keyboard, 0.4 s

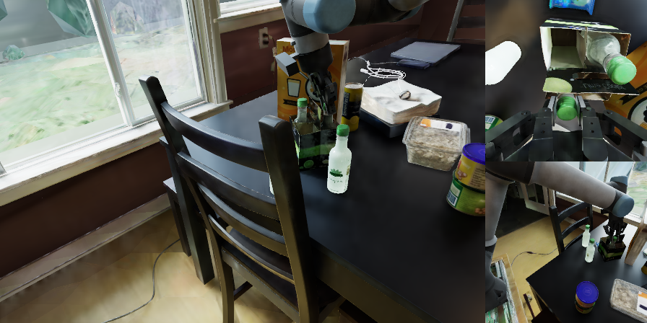R 189 316 734, 30 95 6, -17 -1 99, 24. Camera 482, -4 53 84, 100 8 0

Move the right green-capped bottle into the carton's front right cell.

> x24
